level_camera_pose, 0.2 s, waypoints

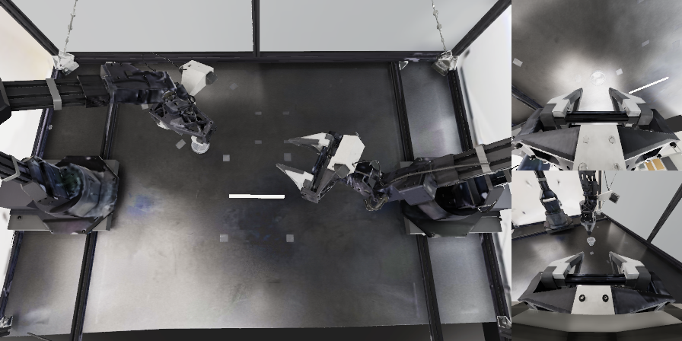R 62 648 226, -87 25 43, 45 0 89, 59. L -171 720 300, 5 100 -7, 89 -7 -45, 60. Camera 809, -1 96 28, 100 1 0
R516662306413525543545500589059 L457680325505600493589493455060

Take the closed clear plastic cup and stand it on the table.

R516662306413525543545500589060 L459678326507600495589491455060
